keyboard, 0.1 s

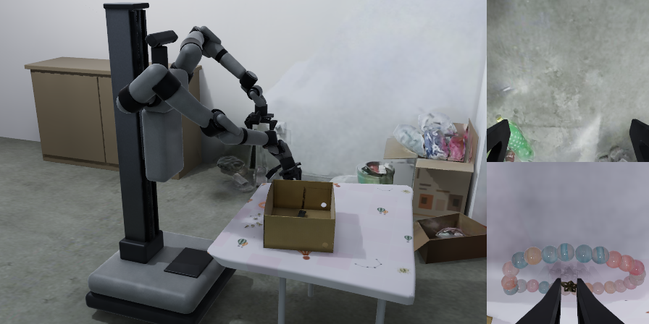R 224 811 1920, 40 90 -19, 42 0 91, 12. L 78 658 2168, 0 100 0, -95 0 32, 89. Camera 830, 0 34 94, 100 0 0

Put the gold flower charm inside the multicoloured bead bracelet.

R> f1 w1 x12 L> x1
